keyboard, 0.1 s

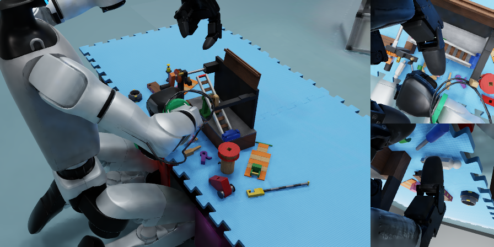R -63 612 760, 3 96 28, -67 -19 72, 30, tips 6 67 126, 2 107 119, -42 46 51. L 25 361 763, -21 56 -80, -76 -61 -23, 51, tips -8 -57 130, -9 -116 125, -46 -48 60. Camera 655, 0 62 79, 100 0 0

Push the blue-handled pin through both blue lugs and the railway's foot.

R> a2 f2 s1 q1 j1 x3 L> z6 thumb 0 1 0
